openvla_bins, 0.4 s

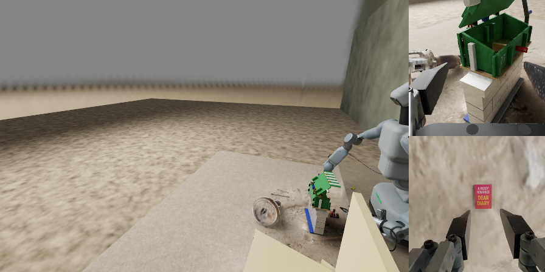R 1272 595 2187, 0 96 27, -69 -20 70, 34. L 983 497 1435, -29 -11 95, 96 -3 29, 79. Camera 1219, 0 -96 -28

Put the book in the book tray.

128 136 131 128 128 128 84 128 128 128 128 128 128 200
